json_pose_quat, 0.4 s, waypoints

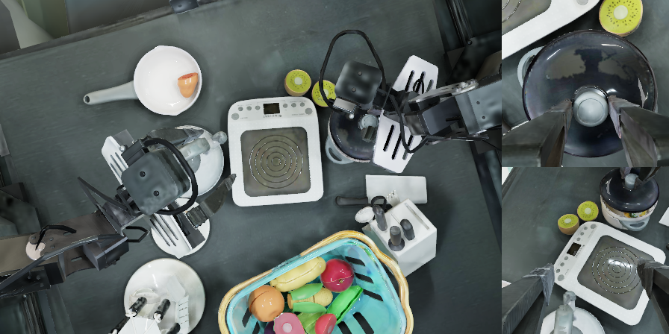R -21 -41 240, -26 80 -54, 95 31 0, 60. L -12 197 105, -15 -22 -96, -79 61 -2, 26. Camera 17 -2 788, -2 1 -100, 29 96 0
{"right": {"position": [-0.021, -0.041, 0.240], "rotation": [0.389, -0.512, -0.711, -0.283], "gripper": 0.060}, "left": {"position": [-0.012, 0.197, 0.105], "rotation": [0.116, 0.436, -0.890, 0.066], "gripper": 0.026}}

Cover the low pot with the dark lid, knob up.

{"right": {"position": [-0.022, -0.042, 0.239], "rotation": [0.390, -0.516, -0.710, -0.279]}, "left": {"position": [-0.010, 0.199, 0.089], "rotation": [0.113, 0.441, -0.888, 0.058], "gripper": 0.010}}
